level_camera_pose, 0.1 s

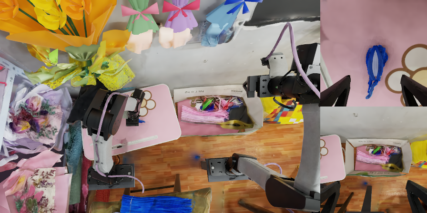R 339 537 244, -3 89 45, 100 0 8, 90. L -175 946 220, -20 98 -3, -5 1 100, 68. Camera 1029, -1 96 29, 100 1 0
R585634311497589545600500508090 L456737305480598497495501600068

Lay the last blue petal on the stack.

L461728305480598498495501600075
